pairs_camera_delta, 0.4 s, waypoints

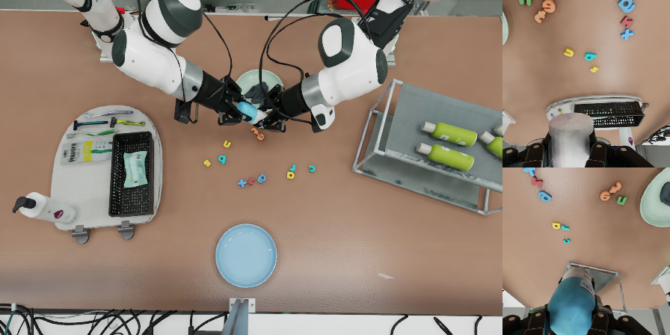R -11 -153 823, 70 24 67, 1 -95 32, 39. L 19 -142 857, -71 21 67, -1 95 -32, 38. Camera 1035, 1 -33 -95

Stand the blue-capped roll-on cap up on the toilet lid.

R: position x=+1 y=+0 z=+0 rotation rx=-0.4 ry=-0.2 rz=+0.3 grip=-39 | L: position x=+2 y=+1 z=+1 rotation rx=+0.0 ry=+0.1 rz=+0.0 grip=+22
